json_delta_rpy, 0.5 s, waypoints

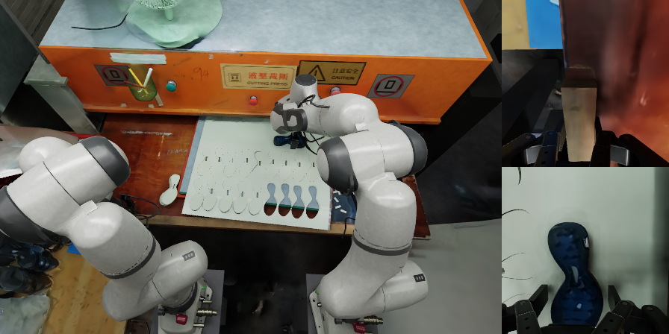R 612 -123 65, 0 1 -100, 100 -8 0, 76. L 254 495 20, 0 -35 -94, 100 0 0, 36. Camera -84 21 1107, 47 3 -88, 4 -100 -1

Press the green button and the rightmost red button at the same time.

{"right": {"position": {"x": -8.7, "y": -32.3, "z": 93.2}, "rotation": {"roll": -0.4, "pitch": -6.8, "yaw": 0.9}, "grip": 0.82}, "left": {"position": {"x": 13.4, "y": 0.5, "z": 0.0}, "rotation": {"roll": 0.2, "pitch": -0.4, "yaw": 0.1}, "grip": 0.00}}
